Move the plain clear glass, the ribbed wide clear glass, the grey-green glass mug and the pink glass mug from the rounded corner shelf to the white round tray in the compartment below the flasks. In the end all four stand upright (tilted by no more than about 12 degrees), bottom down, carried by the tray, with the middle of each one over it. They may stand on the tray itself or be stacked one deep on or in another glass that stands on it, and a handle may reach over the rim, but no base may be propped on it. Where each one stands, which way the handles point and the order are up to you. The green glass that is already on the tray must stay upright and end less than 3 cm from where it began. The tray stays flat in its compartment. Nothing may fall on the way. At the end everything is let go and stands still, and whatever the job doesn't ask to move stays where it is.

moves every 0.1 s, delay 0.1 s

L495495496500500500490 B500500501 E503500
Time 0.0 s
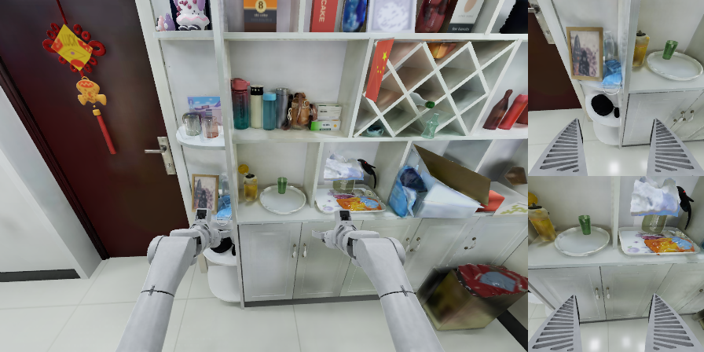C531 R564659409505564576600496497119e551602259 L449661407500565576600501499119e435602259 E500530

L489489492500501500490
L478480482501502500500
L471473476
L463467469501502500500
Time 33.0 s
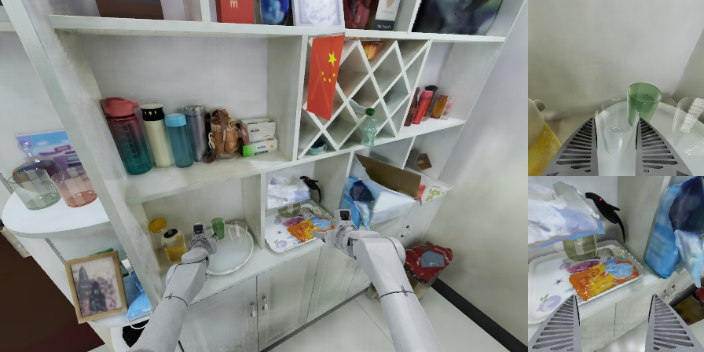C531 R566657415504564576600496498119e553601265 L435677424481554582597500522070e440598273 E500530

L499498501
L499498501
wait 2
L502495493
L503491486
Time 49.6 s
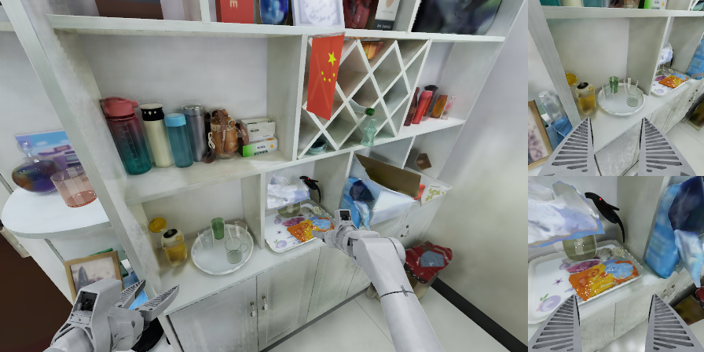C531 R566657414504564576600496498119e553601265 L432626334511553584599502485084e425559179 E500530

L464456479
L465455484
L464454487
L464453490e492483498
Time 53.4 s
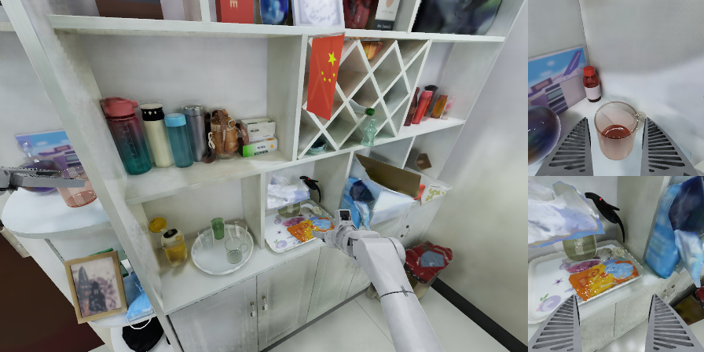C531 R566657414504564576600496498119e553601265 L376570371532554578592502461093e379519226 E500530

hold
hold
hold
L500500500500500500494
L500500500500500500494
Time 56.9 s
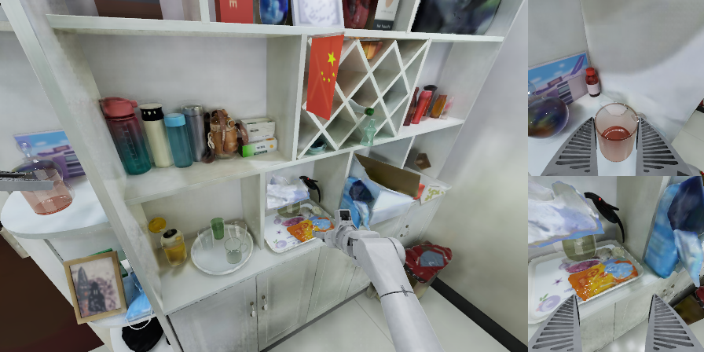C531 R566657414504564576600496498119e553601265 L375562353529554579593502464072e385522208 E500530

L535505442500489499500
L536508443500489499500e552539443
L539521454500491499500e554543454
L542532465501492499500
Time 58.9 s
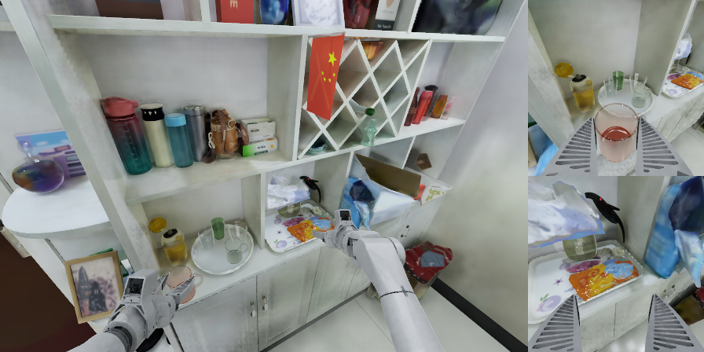C531 R566657414504564576600496498119e553601265 L438645353502555584600501497072e429583197 E500530

L500509571502491500500
L500507570502492500500
L503511565502493500500
L506515559501495499500e520518558
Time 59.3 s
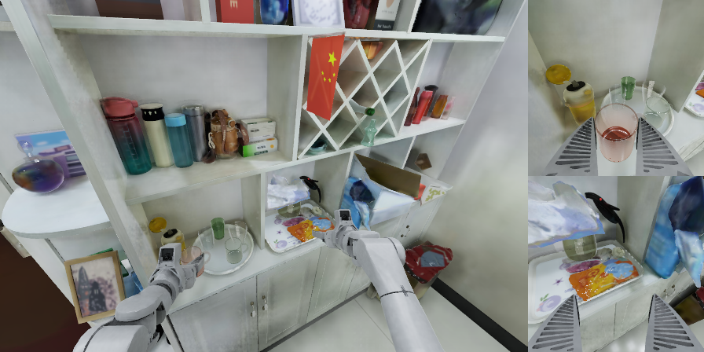C531 R566657414504564576600496498119e553601265 L438652379492555583600502509072e434598222 E500530

L509519552502497499500
L512520547502498499500
L512523539
L511522535
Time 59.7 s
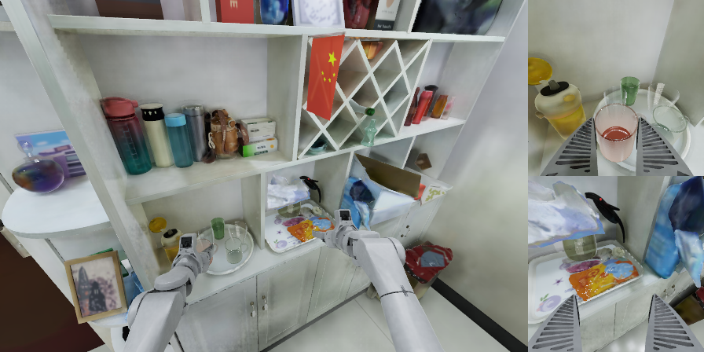C531 R566657414504564576600496498119e553601265 L440663397488555583599502513072e439603241 E500530

L508519523
L505516514
L503513507
L503510505
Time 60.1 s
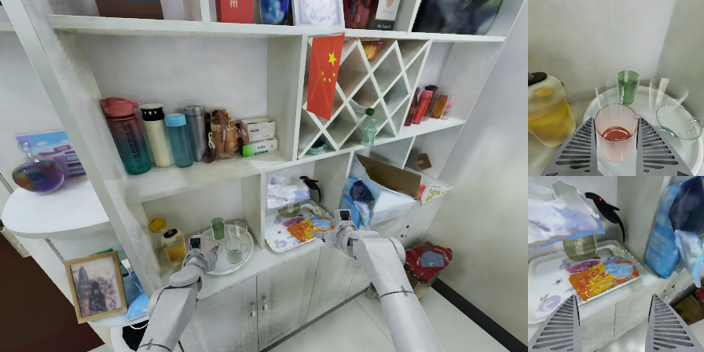C531 R566657414504564576600496498119e553601265 L442673404488555583599501513072e440603249 E500530

L503503504
L503500501
L503500500
L503500500
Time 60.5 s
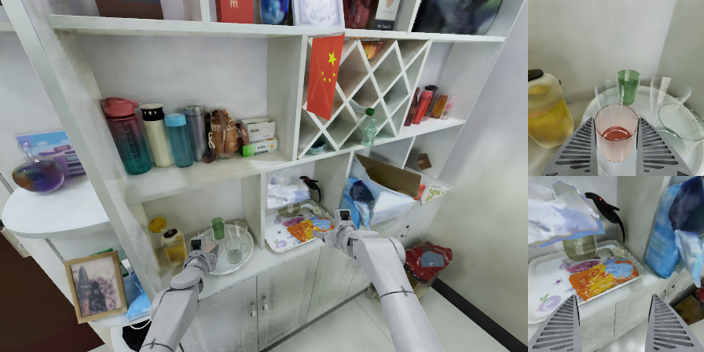C531 R566657414504564576600496498119e553601265 L442674405488554583599501514072e440603251 E500530

L503500500
L503500500
L503500500
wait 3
L500500500500500500516
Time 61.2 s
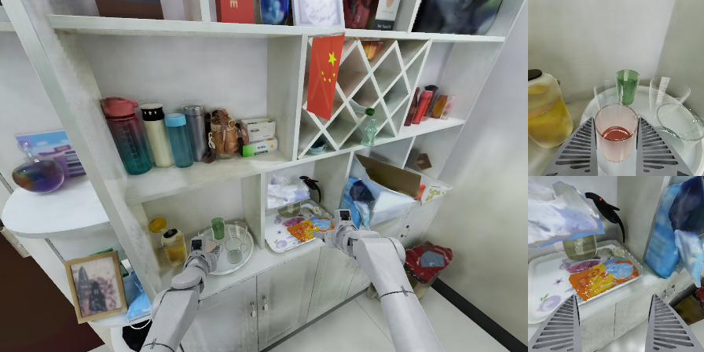C531 R566657414504564576600496498119e553601265 L442674405488554584599501513072e440603251 E500530

L500500500500500500516
L500500500500500500511
hold
hold
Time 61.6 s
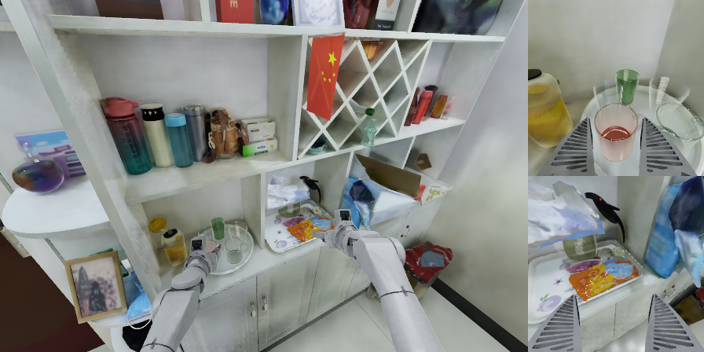C531 R566657414504564576600496498119e553601265 L442674405488554583599501513086e440603250 E500530

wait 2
L501496494
L501493489
L502488477
L503484468
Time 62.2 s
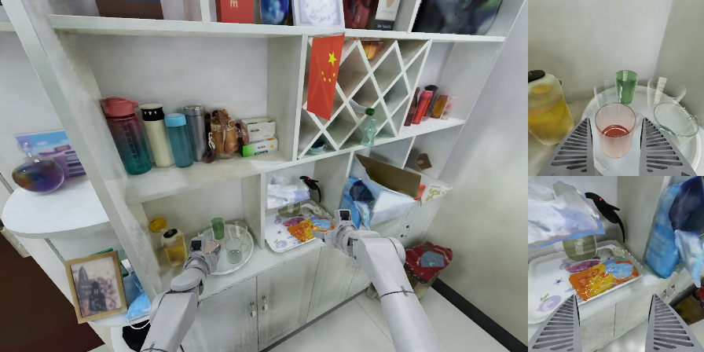C531 R566657414504564576600496498119e553601265 L443672402488553584599501513086e441603246 E500530

L504482460
L503480456
L502481457
L502483460
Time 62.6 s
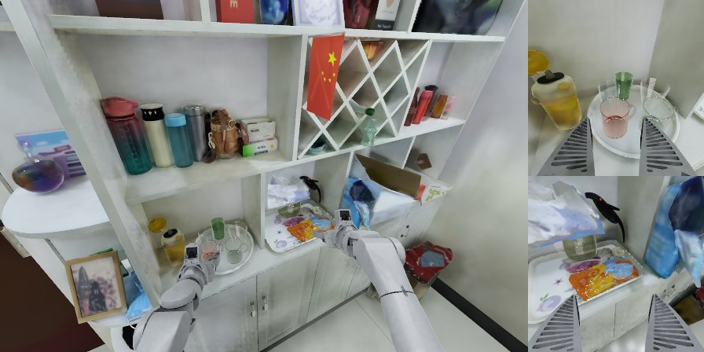C531 R566657414504564576600496498119e553601265 L445663387489553584599501513086e442602232 E500530

L502488470
L501492479
L499497489
L498499496
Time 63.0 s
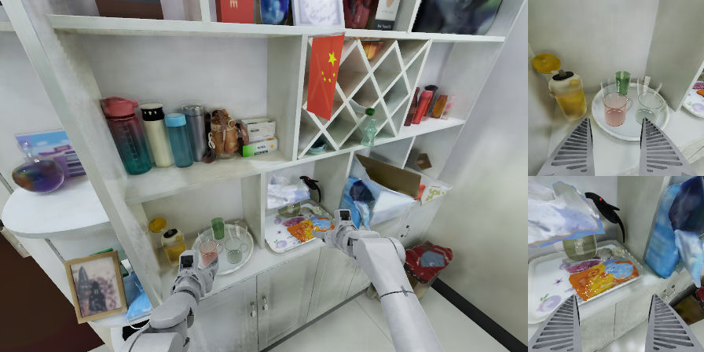C531 R566657414504564576600496498119e553601265 L447659377489554584599501513086e442599221 E500530

L498499499
L498499500
hold
hold
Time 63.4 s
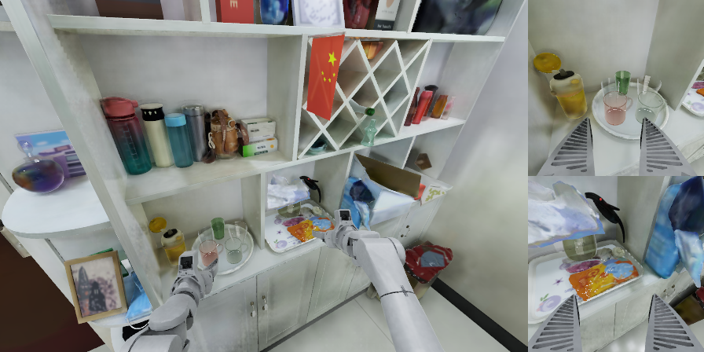C531 R566657414504564576600496498119e553601265 L447659376489554584599501513086e442599220 E500530

hold
hold
hold
hold
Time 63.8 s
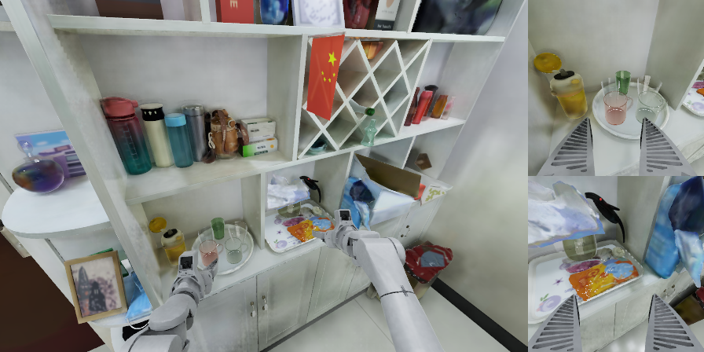C531 R566657414504564576600496498119e553601265 L446659376488554583599501513086e442599220 E500530

hold
hold
hold
hold
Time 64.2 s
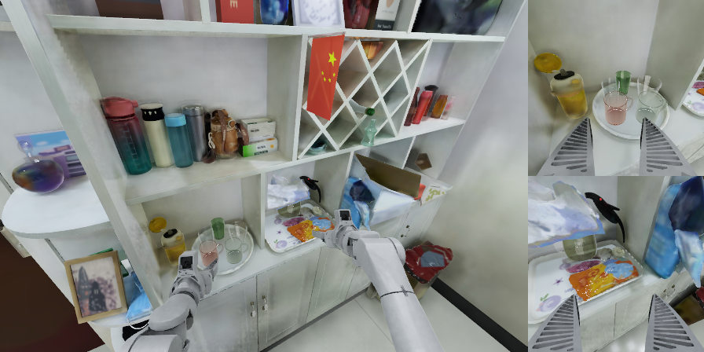C531 R566657414504564576600496498119e553601265 L446659376488554583599501513086e442599220 E500530

done
